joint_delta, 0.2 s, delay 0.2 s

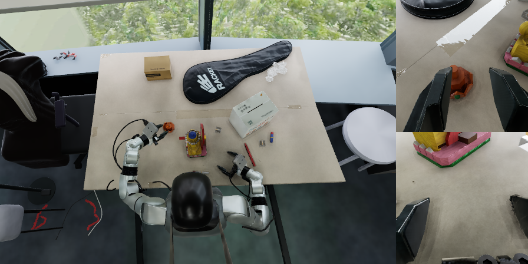R joints 16 -33 -8 -15 24 8 52, 214 -148 18, 59 74 -33, 75 -65 -12, 82. L joints -33 47 -5 3 -25 32 -48, 363 128 85, 57 -70 -42, -79 -62 -4, 36. Camera 3 -15 1039, 33 -2 -94, -6 -100 0

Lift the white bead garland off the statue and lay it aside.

L427559460512482475327501
